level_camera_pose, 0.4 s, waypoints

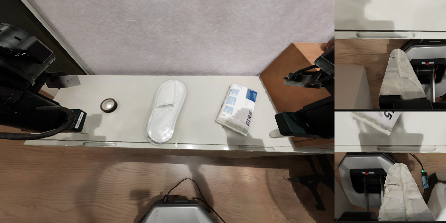R 277 268 64, -7 100 0, 99 7 -7, 0. L -231 259 77, 4 100 2, 100 -4 0, 0. Camera 359, -2 89 45, 100 3 0
R569567266493600500599507493000 L442565269504600502600496500000

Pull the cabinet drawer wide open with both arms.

R565582259500598478600500497000 L446582263499598479600500497000
